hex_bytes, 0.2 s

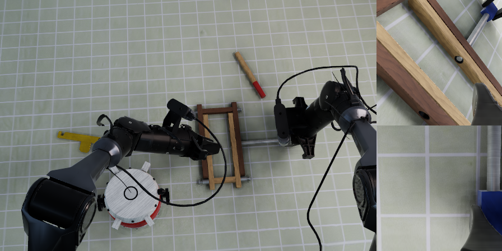R 240 1059 390, -26 96 -4, -7 2 100, 20. L 53 1015 357, 82 56 10, 50 -63 -60, 22. Camera 1074, 0 93 37, 100 0 0

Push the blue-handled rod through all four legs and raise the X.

80B7FC80480A7FC7FDFFF7E97B07D683677C928C67
